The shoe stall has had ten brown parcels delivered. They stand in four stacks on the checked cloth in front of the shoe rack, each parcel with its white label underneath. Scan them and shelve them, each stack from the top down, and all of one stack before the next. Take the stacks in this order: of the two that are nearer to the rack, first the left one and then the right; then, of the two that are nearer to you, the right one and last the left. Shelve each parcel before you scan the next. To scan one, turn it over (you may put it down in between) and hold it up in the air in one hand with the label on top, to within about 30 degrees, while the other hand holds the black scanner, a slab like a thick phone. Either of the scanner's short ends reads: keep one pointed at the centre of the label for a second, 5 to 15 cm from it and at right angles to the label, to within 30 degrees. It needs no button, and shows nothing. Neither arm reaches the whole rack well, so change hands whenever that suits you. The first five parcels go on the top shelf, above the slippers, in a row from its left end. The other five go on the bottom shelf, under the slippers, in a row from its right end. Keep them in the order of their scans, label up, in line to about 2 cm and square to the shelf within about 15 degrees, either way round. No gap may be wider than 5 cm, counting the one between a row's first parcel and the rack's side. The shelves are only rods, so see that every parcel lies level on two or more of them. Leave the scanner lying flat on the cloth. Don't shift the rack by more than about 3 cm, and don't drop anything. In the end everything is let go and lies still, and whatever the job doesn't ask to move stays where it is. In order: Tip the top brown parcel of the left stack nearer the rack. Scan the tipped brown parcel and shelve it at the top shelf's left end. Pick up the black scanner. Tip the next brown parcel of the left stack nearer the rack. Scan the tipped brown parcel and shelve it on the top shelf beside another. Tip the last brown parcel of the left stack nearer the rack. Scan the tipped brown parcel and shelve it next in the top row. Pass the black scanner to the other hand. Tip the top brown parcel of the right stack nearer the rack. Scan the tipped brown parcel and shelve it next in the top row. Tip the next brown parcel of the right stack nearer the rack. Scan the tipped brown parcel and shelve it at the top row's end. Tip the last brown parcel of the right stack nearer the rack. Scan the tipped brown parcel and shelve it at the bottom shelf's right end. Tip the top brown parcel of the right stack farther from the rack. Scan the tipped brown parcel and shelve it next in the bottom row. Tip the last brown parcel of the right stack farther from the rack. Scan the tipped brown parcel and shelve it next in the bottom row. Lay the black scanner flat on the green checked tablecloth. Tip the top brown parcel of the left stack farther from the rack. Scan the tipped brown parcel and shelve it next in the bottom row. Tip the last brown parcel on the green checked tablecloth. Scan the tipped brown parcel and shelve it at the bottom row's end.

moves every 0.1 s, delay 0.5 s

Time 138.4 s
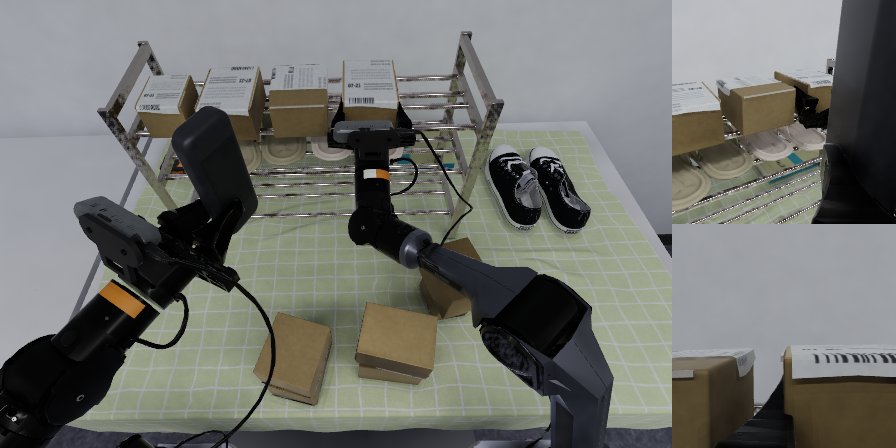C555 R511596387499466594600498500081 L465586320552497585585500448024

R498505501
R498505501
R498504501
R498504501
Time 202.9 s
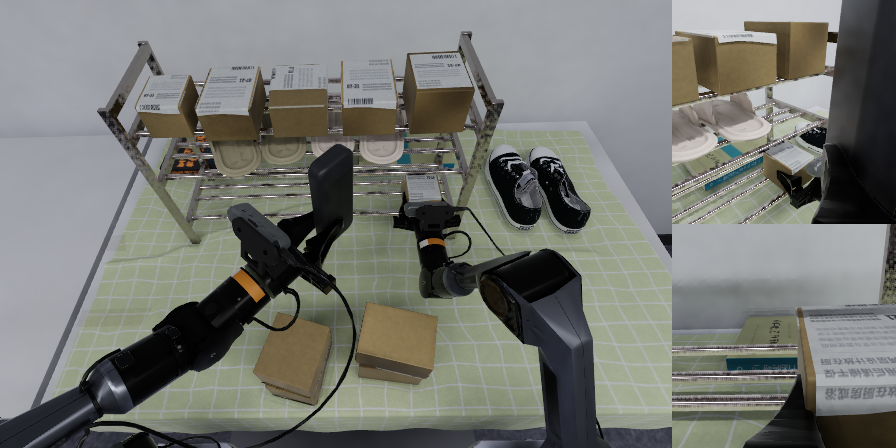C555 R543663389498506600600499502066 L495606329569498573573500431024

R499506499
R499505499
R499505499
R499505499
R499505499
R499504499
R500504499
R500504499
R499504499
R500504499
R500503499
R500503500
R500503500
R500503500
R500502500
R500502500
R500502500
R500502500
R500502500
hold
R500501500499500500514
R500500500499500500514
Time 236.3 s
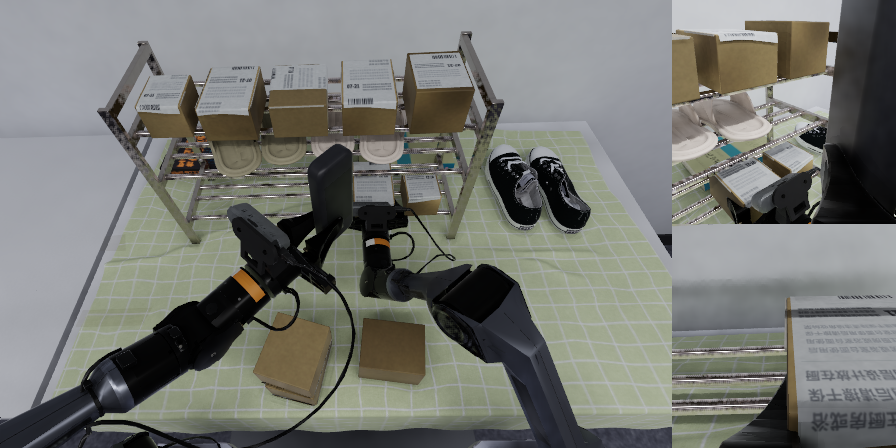C555 R515663389499507600600500501078 L495607329569498573573500431024

R502510500
R502510500
R502509500
R502508500
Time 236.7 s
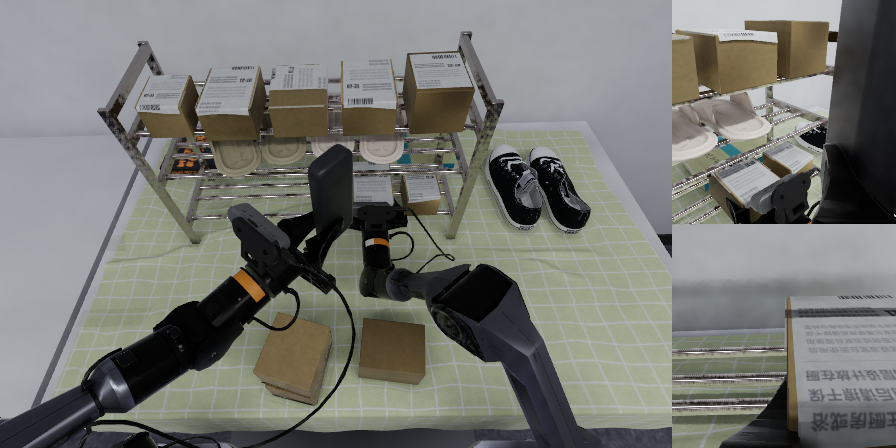C555 R515663389499507600600500501078 L495607329569498573573500431024

R502507500
R502507499
R502506499
R502506500
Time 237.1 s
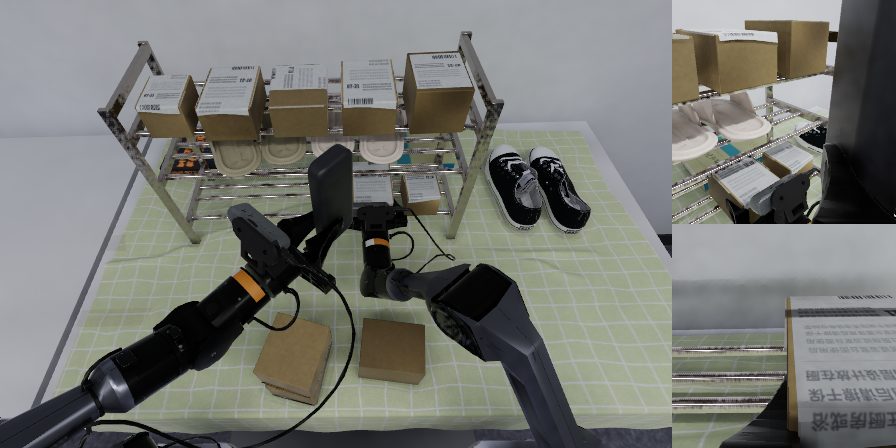C555 R515663389498507600600499502078 L495607329569498573573500431024

R502505500
R501505499
R501505500
R501505500
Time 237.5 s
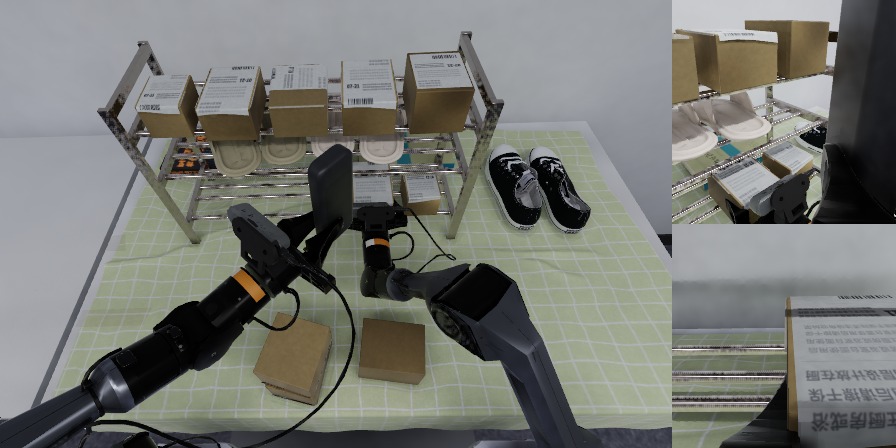C555 R515663389497507600600498503078 L495607329569498573573499431024

R501504500
R501504500
R501504500
R501504500
R501504500
R501503500
R501503500499501500514
R501502500499501500514
R501501500499501500509
R498487500504500501500
R496484500505500500500
R497485501504500500500
R497485501504500500500
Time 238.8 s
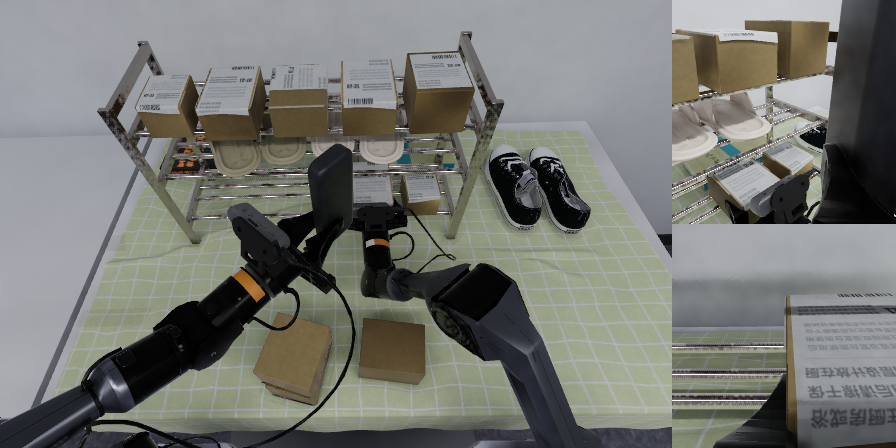C555 R516668389498512599600498502090 L495607329569498573573499431024

R497486500504500500500
R497487500504500500500
R497488500503499501500
R497491500
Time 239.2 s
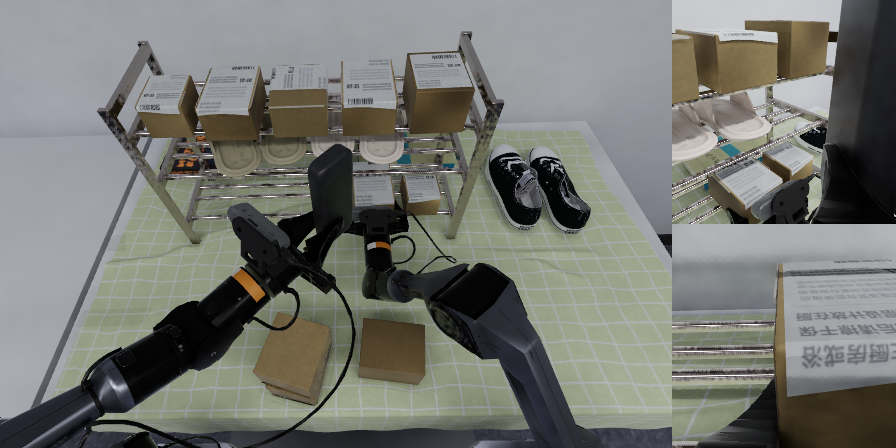C555 R516669389499513599600499502090 L495607329569498573573499431024

R496495500
R497499500
R497501500
R498501500
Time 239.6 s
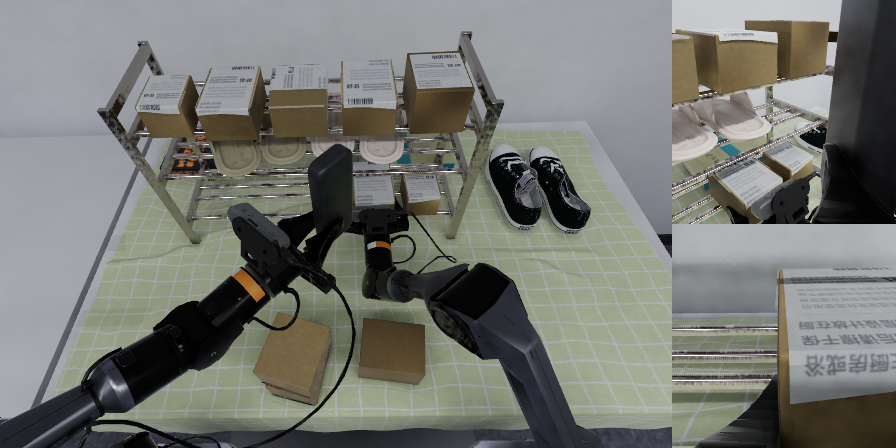C555 R516667389499510599600498501090 L495607329569498573573499431024

R499502500
hold
hold
hold
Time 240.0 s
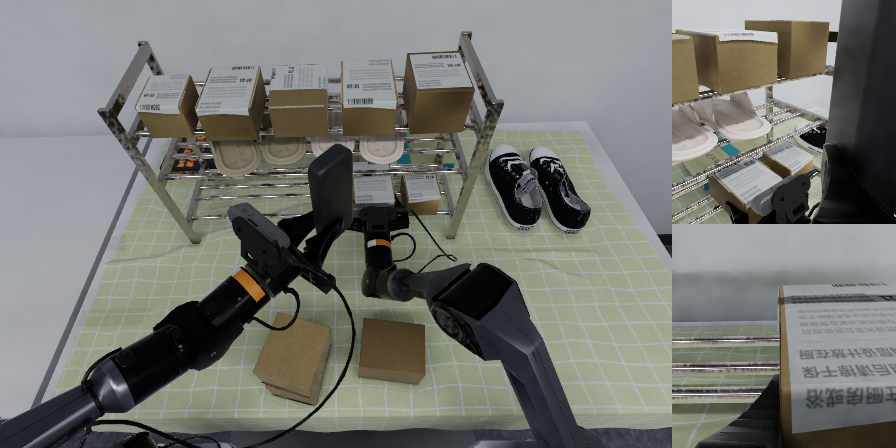C555 R516665389499509600600498501090 L495607329569498573573499431024

hold
hold
hold
hold
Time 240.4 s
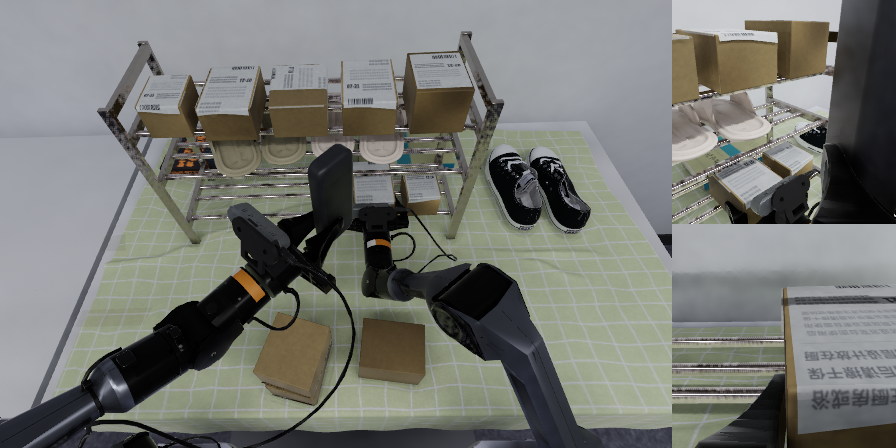C555 R516665389498509600600498502090 L495607329569498573573499431024

R500502497
R500503494498500500500
R500502485495500500500
R501500478494501499500
R501496469491501500500
R503495464489501500500
R504492460486500499500
R505490459484500498500
R503490466483496496500
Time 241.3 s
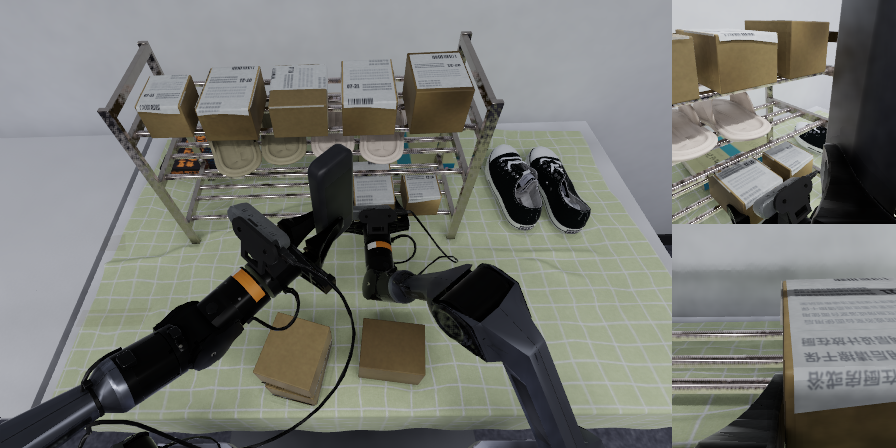C555 R516665386498512599600499502090 L495607329569498573573499431024

R500491473483492495500
R498497481484487494500
R498501486485484493500
R501504488486482492510
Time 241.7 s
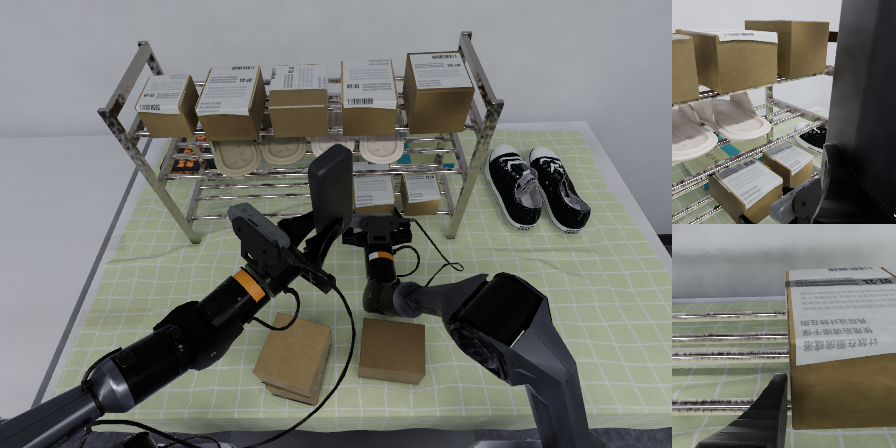C555 R515662373497525597600500503090 L495607329569498573573499431024

R501503486487481491510
R502502482488480491505
R503502479489479490500
R505502476489479490500
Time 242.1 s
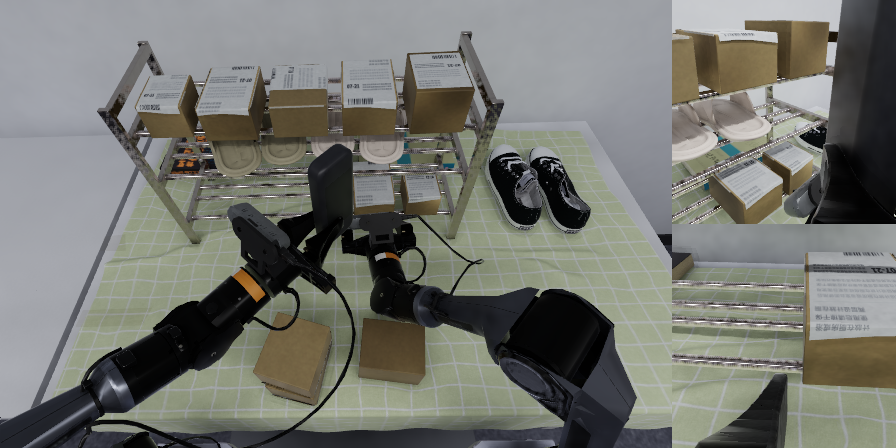C555 R513658366487542590599498516090 L495607329569498573573500431024

R507502473489479490500
R507502469490479490500
R506503466491479490500
R504504463492479490500
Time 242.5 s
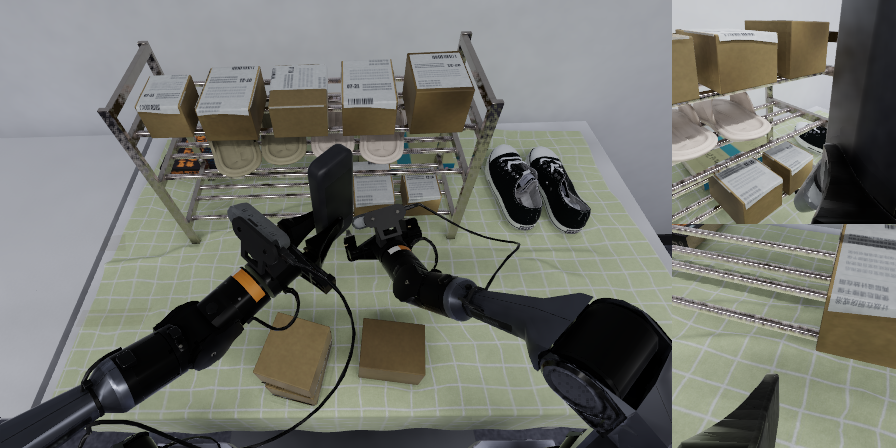C555 R513658361472555579593494537099 L495607329569498573573499431024

R503504460492479490500
R503504458492478490500
R504504456492478490500
R507504455492478490500
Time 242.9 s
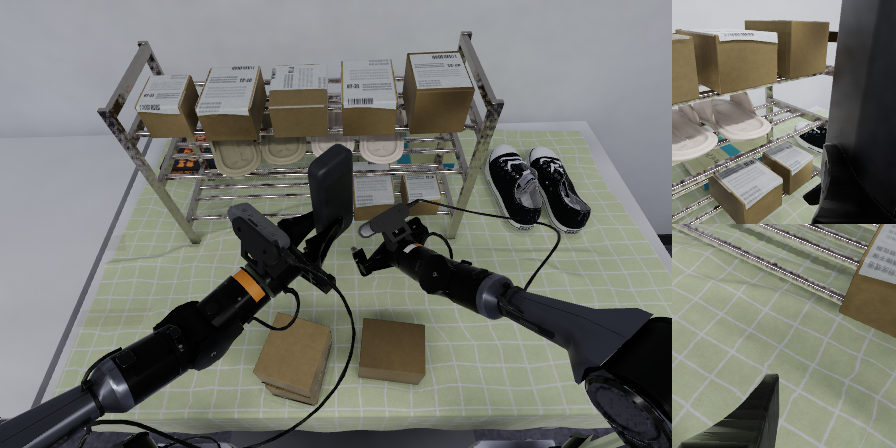C555 R514658352461566564581492558099 L495607329569498573573500431024

R509504454492479490500
R512504453492479490500
R514504453492479490500
R512504467494485493500
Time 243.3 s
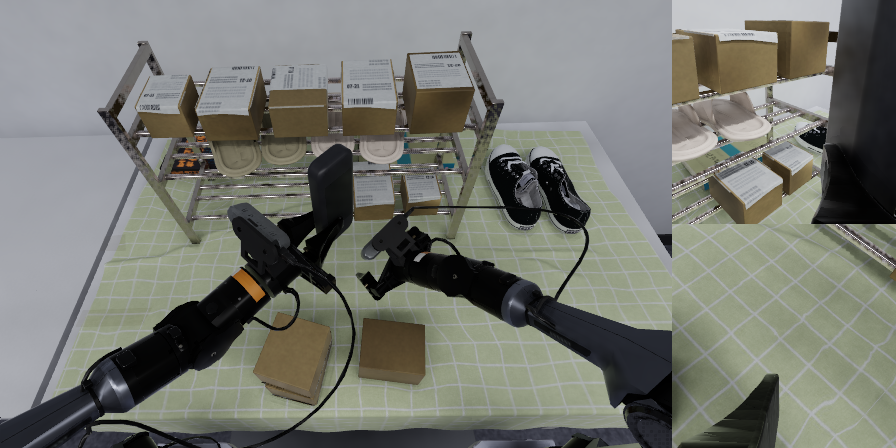C555 R514658339454575547564491576099 L495607329569498573573500431024

R513504467494486493500
R515503467494486493500
R514503469495487494500
R513503472495488494500
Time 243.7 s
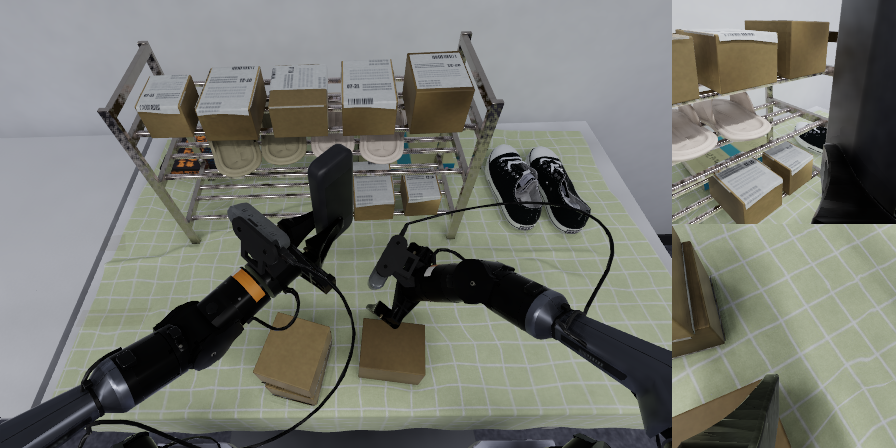C555 R516659324453583530543492590099 L495607329569498573573500431024

R512503475495490495500
R512502478495491495500
R511502481496493496500
R509502484497494497500
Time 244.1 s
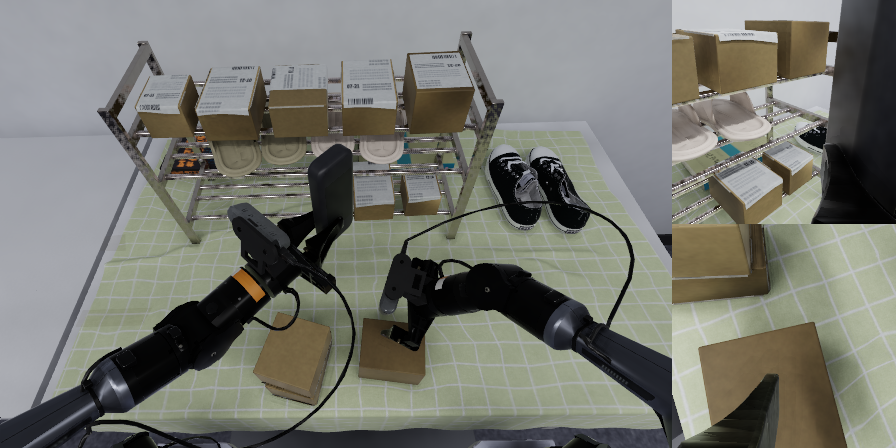C555 R520659314456588518529495596099 L495607329569498573573500431024

R507502487497495498500
R506502488497496498500
R506502489497496498500
R507502489498496498500
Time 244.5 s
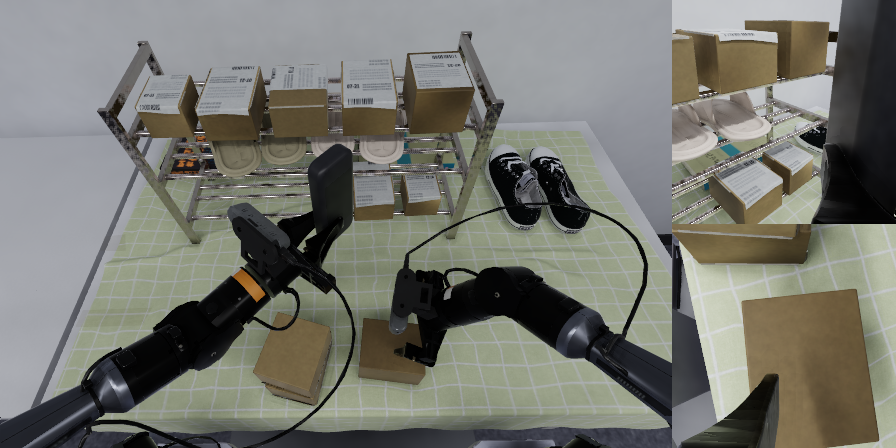C555 R523659308459591510519497598099 L495607329569498573573500431024

R507502488497496498500
R505502490498497499500
R504502493498498499500
R503502495
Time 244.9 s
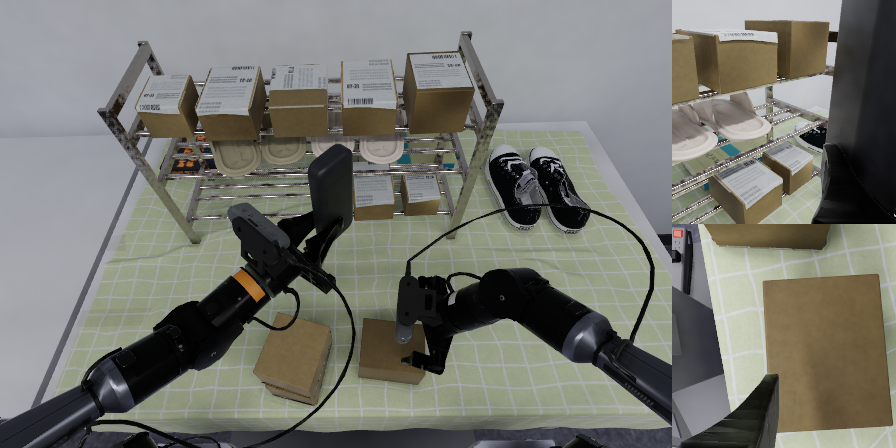C555 R524659305460592507515499599099 L495607329569498573573500431024

R502502496
R502501496
R501501496
R501501497
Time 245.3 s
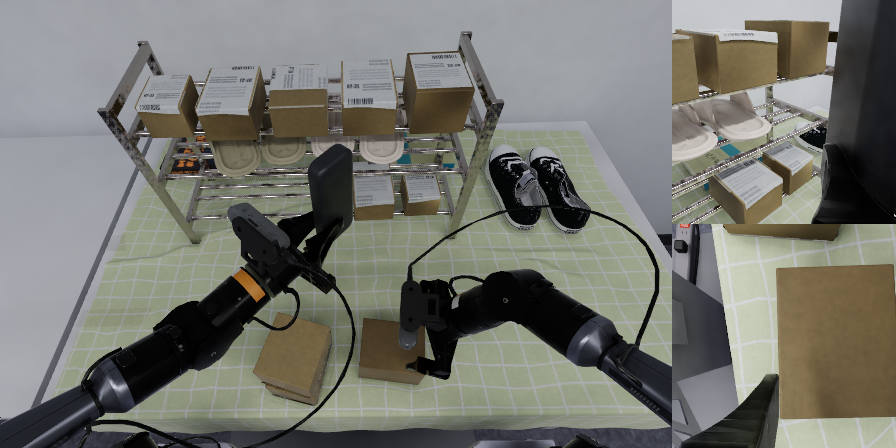C555 R526659302462592505512500599099 L495607329569498573573500431024

R501501498
hold
hold
hold
hold
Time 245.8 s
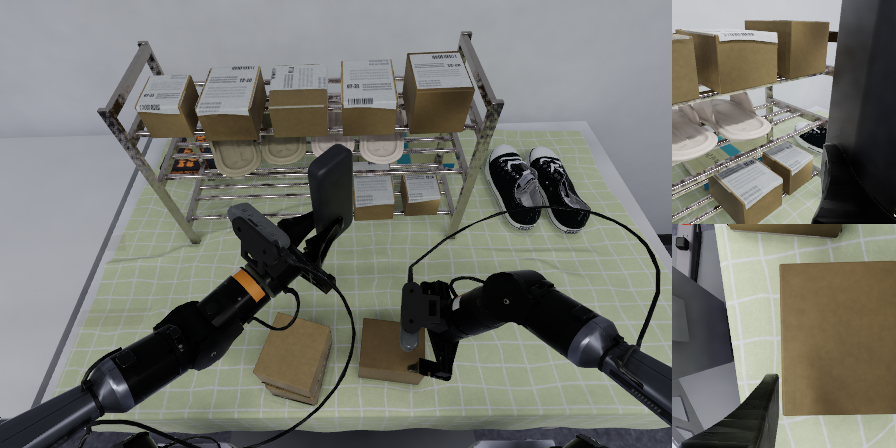C555 R526659302462592505512500599099 L495607329569498573573500431024

R498501500499500498500
R497502499499500495500
R495505499498500489500
R494508501498500484500
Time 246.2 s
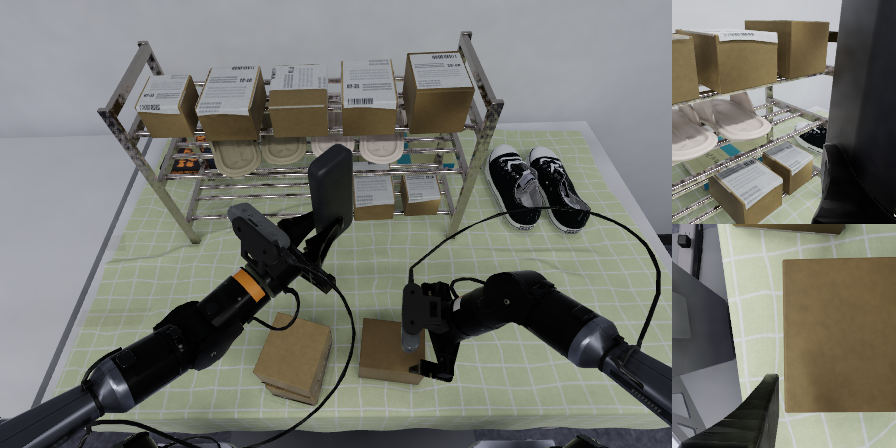C555 R527660302462593504511500599099 L495607329569498573573500431024

R494510502498501480500
R494511502498501477500
R494512502498502477500
R494512502498502477500
R496517502499502480500
R497521503500501483500
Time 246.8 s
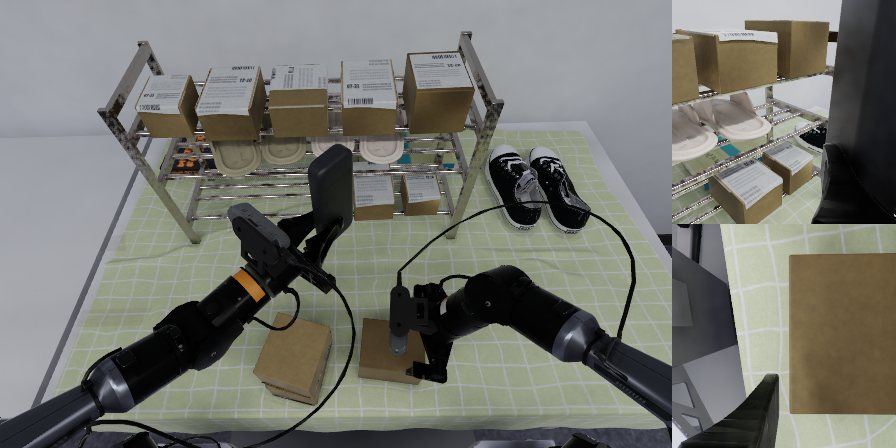C555 R525662301476597501510501599099 L495607329569498573573500431024

R498517503500501489500
R499515503501500493500
R499513503501500495500
R498514503501500496500
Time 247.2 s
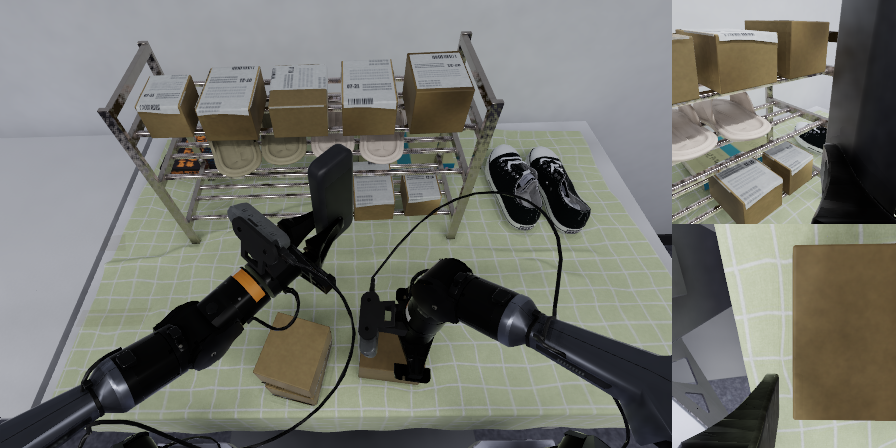C555 R522666301500600497511503599099 L495607329569498573573500431024

R498514502501500496500
R498513502501500497500
R498510502
R499510502
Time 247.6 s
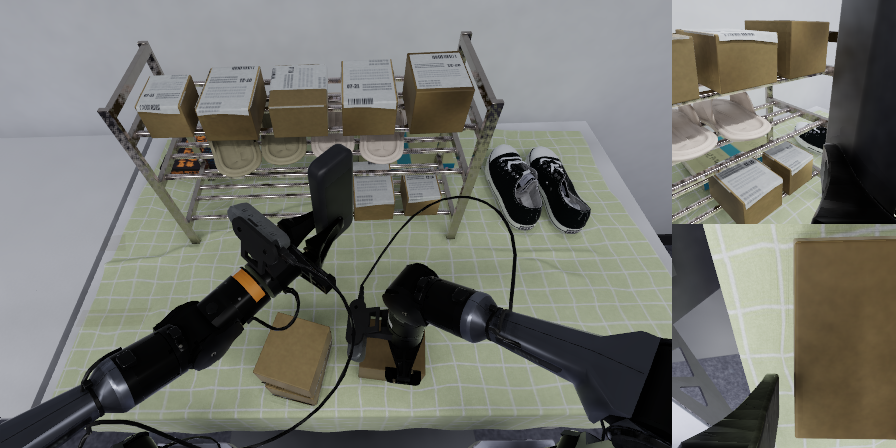C555 R523672301510599496512503599099 L495607329569498573573500431024

R499510502501500498500
R498511502
R498509502
R498506502
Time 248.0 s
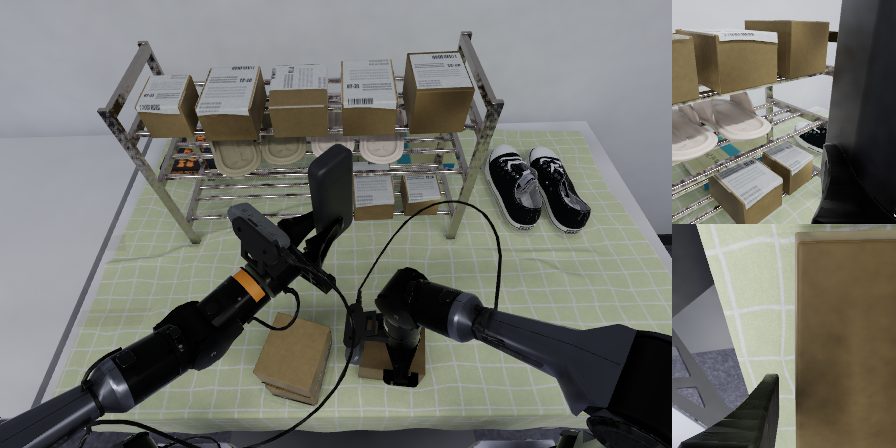C555 R523675301513599495512503599099 L495607329569498573573500431024

R499504502
R499504502
R499504502
R499503502
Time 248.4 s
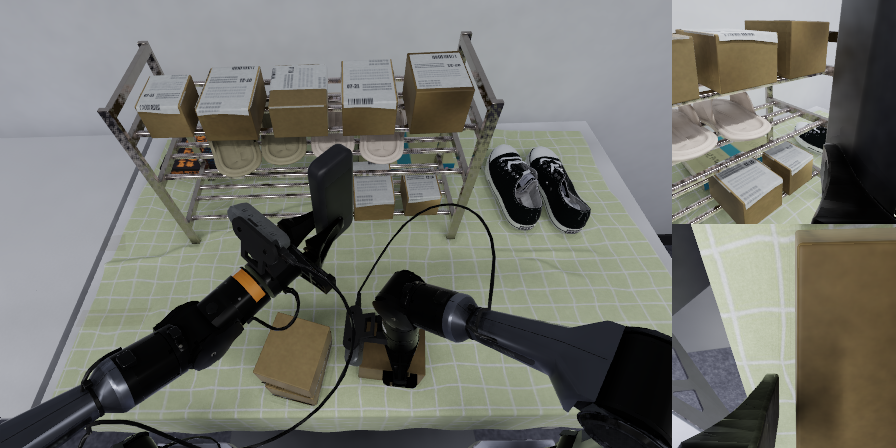C555 R523677301515599495512504599099 L495607329569498573573500431024

R499501501
hold
hold
hold
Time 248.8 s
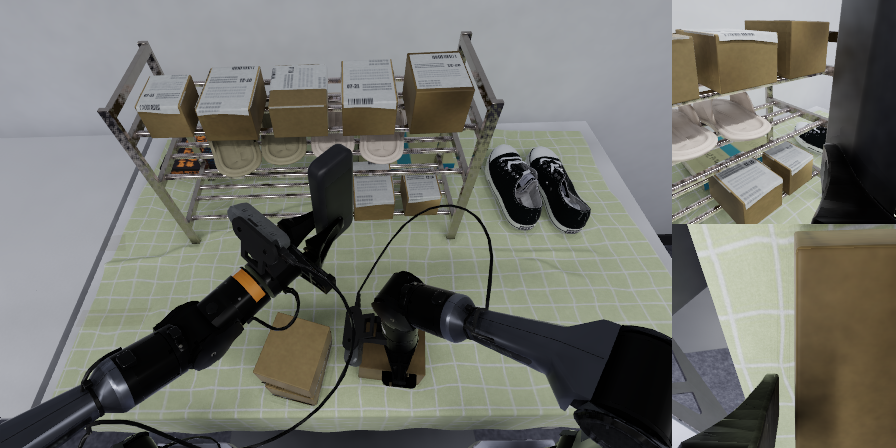C555 R523678301515599495512503599099 L495607329569498573573500431024

hold
R500500501500500499495
R500500501500500499495
R500500500500500500495
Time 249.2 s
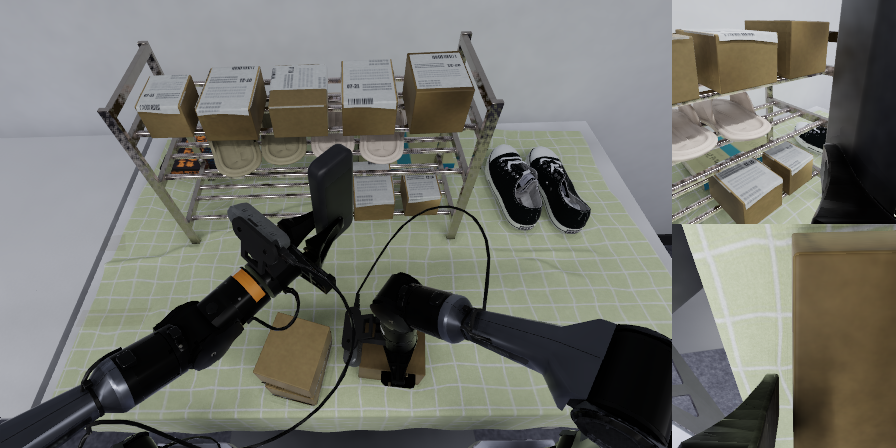C555 R523678301515599496512502599099 L495607329569498573573500431024

R499499501501500500495
R498499501501500501495
R499499500500500500495
R500499500500500500495
R500499500500500500495
R499499500500500500495
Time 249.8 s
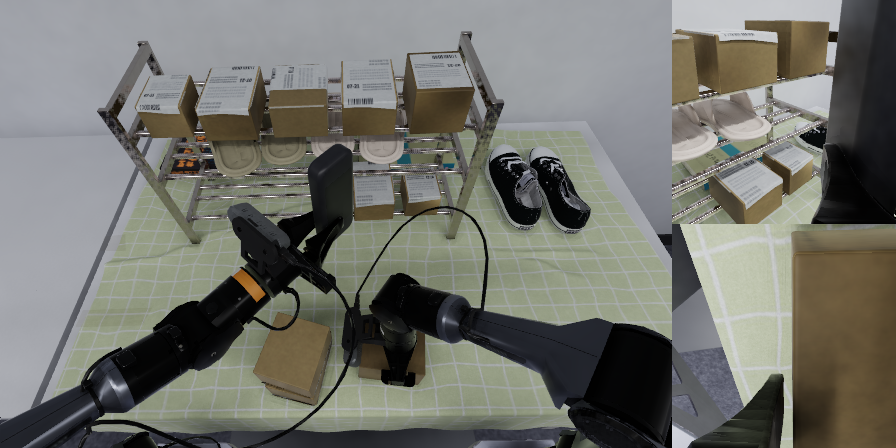C555 R523679301516599496512502599092 L495607329569498573573500431024

R500499500500500500495
R500500500500500500495
R500500500500500500495
R500500500500500500495
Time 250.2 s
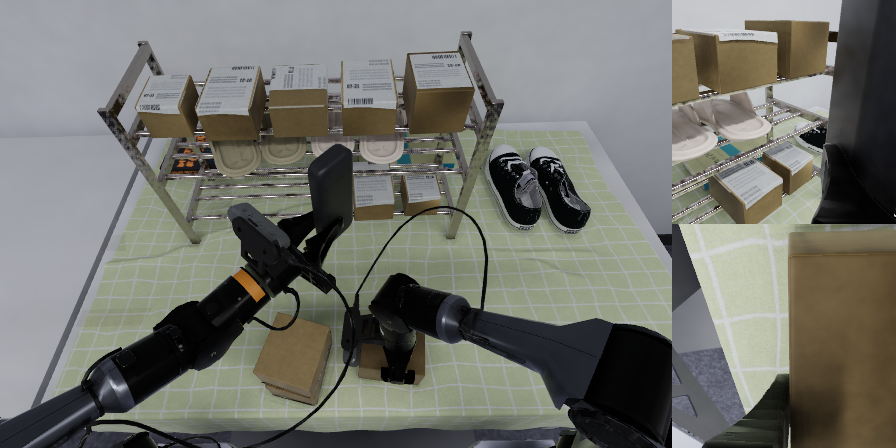C555 R523679301516599496512502599085 L495607329569498573573500431024

R500500500500500500495
R500500500500500500508
hold
R500494500500500502500
